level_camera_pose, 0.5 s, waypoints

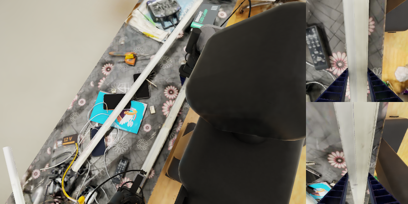R 173 832 345, -10 97 -20, 89 0 -46, 40. L -81 852 -152, 8 98 16, 89 0 -45, 40. Camera 916, 0 96 30, 100 0 0
R543708336490597480589500454040 L480713212508598516589500455040

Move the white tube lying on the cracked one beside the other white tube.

R549699375491598483590500456022 L487709250510598520590500455022
